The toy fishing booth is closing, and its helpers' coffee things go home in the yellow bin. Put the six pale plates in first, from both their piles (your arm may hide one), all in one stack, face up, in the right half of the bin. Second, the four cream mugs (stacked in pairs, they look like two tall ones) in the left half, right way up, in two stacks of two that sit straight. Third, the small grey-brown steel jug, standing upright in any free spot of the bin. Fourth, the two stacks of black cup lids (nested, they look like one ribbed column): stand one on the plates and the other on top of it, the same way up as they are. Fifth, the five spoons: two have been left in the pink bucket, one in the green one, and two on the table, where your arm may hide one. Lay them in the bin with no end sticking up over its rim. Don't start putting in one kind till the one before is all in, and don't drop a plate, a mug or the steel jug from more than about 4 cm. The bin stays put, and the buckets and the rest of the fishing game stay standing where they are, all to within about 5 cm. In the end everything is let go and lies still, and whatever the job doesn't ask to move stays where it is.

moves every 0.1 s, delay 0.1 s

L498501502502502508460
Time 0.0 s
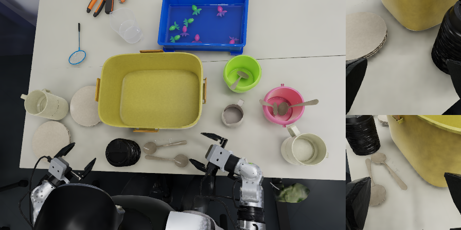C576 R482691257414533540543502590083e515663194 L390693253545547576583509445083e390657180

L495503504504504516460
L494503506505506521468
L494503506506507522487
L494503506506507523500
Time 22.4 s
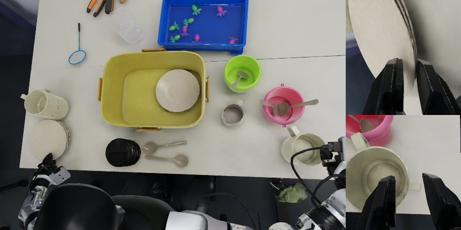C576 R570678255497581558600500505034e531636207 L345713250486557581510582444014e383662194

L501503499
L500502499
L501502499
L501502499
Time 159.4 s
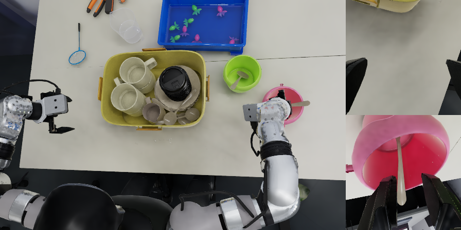C576 R547690287537588529484475596032e528630231 L389672280534594505519498402083e371622232

R508504493498501497500
R506504494
R506504494498501498500
R507503494498501498500
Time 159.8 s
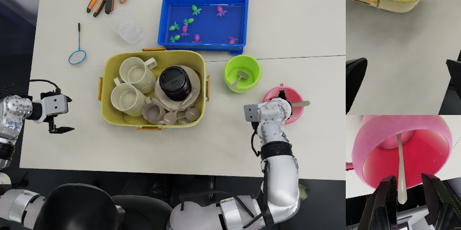C576 R548690286538588529484476596032e528630231 L389672280534594505519498402083e371622232

R505502495
R503501497
R502501498
hold
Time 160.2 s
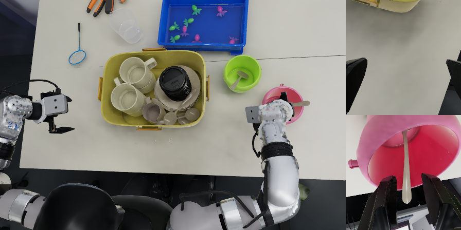C576 R549691285540588527484477596032e528631231 L389672280534594505519498402083e371622232

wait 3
R505508503499502501500
R510516506497503502500
R511520507497502502500
R511518506
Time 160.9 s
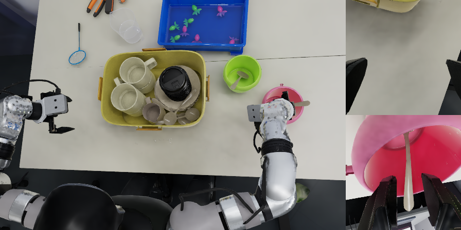C576 R551695286539589524487479597032e527633233 L389672280534594505519498402083e371622232

R510514505
R508512504
R505507501
R502503500
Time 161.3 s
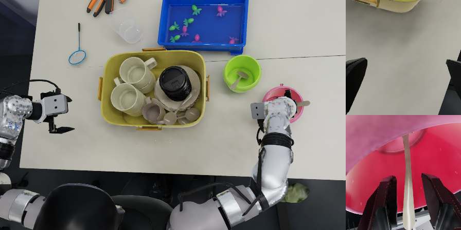C576 R554700288539589524487479597032e524638237 L389672280534594505519498402083e371622232

R500501499500500500468
R500501500500500500468
R499501500500500500483
R499501500500500500492
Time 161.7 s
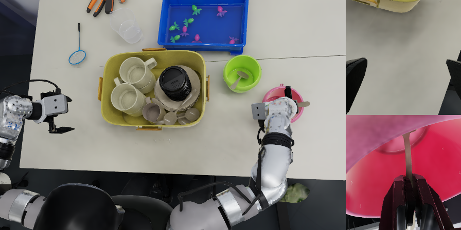C576 R555701288539589524487479597009e524638237 L389672280534594505519498402083e371622232

R499501500500500500492
R499501500500500500492
hold
hold
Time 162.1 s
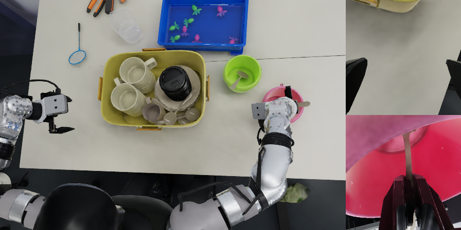C576 R555701288539589524487479597009e524638237 L389672280534594505519498402083e371622232

hold
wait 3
R502495500
R505490499
R510481500
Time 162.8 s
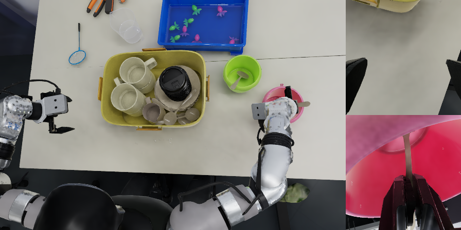C576 R555700288539589524487480597009e524638237 L389672280534594505519498402083e371622232

R514473501
R515471501
R515471501
R509481501
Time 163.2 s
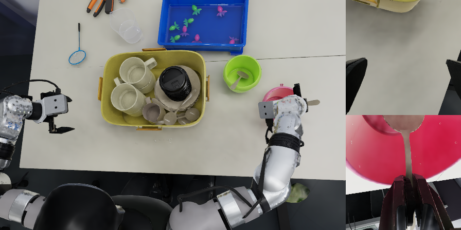C576 R559693288539589523487480597009e525635237 L389672280534594505519498402083e371622232

R506490501
R503495501
R502496502
R501496502
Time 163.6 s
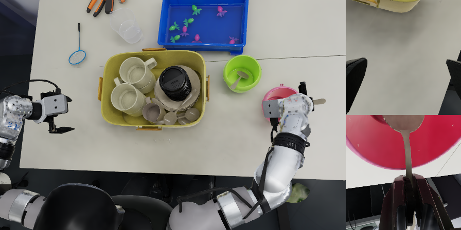C576 R561690287539589523487481597009e525633237 L389672280534594505519498402083e371622232

R501496502
R501497502
R501497502
R501498501
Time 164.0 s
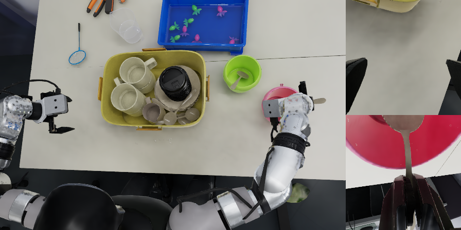C576 R561689288539589524487480597009e525633237 L389672280534594505519498402083e371622232

hold
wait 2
R500484498503504505492
R501468497506508509492
R486461502507508515492
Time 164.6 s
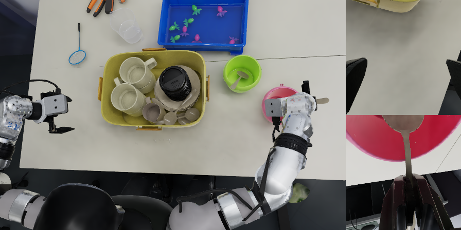C576 R562685287539589524491477597009e525632236 L389672280534594505519498402083e371622232

R471465507505505519492
R461474510502500519492
R458482510500497518492
R458487510499496516492
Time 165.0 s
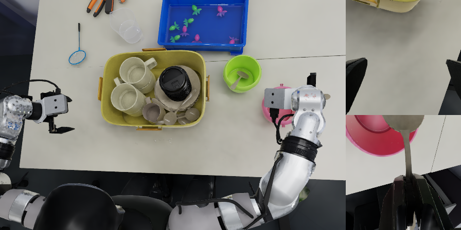C576 R554673289523593527502472596009e526626234 L389672280534594505519498402083e371622232

R457489510498495514492
R455490510498494513492
R454491509498493512492
R467494507499495508492
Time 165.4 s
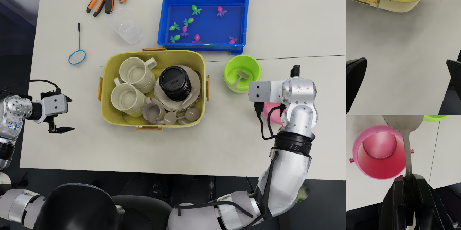C576 R541669292508597525502475597009e526625235 L389672280534594505519498402083e371622232

R467496506499494507492
R462497505499493506492
R453496506499491507492
R466496505499494505492
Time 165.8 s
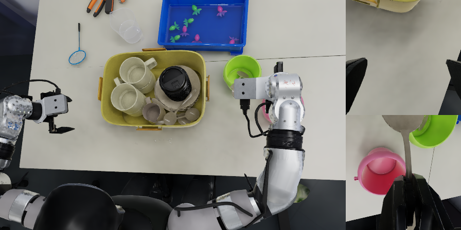C576 R530667293500597523498477597009e525624236 L389672280534594505519498402083e371622232

R466498504499493504492
R462499503499492503492
R453499502499490503492
R466498502500493502492
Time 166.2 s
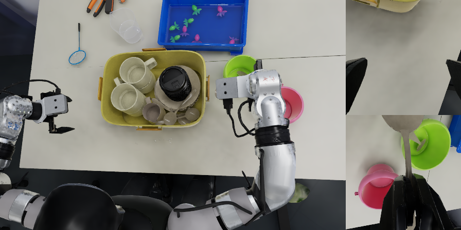C576 R518667294495598521491479597009e524624238 L389672280534594505519498402083e371622232

R467500501500492501492
R462502500500491500492
R454503500500488499492
R469502500500492499492
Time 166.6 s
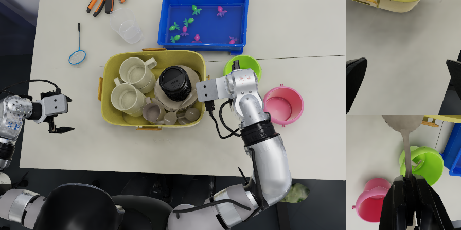C576 R506667294492598519482480596009e523625241 L389672280534594505519498402083e371622232

R471504499500492497492
R466505498500491496492
R457507497500488495492
R471504498500492496492
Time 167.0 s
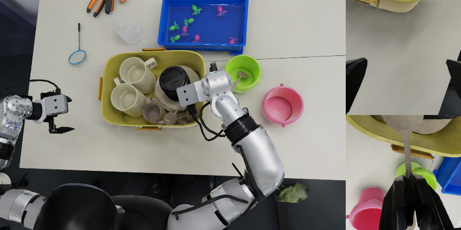C576 R494669294493598518472481594009e520626245 L389672280534594505519498402083e371622232

R474508498500491496492e489497512
R470513498501490496492e486499514
R462520495500487495492
R474515495499491497492
